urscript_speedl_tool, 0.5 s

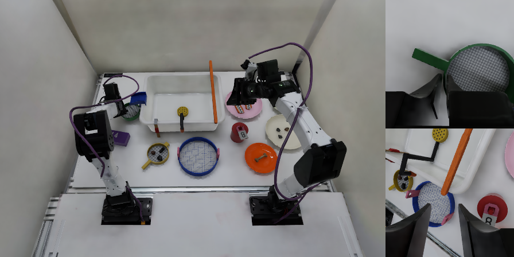R 162 704 560, -56 66 50, 83 41 39, 39. L -371 911 653, -26 76 60, 91 -2 42, 7. Camera 959, 0 85 52, 100 0 0

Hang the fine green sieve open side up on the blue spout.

speedl(in_tool([0.000, 0.000, 0.000, 0.00, 0.00, 0.00]), a=5) # right
rq_move(142) # right
speedl(in_tool([0.008, 0.000, -0.016, 0.01, 0.00, 0.00]), a=5) # left
rq_move(163) # left
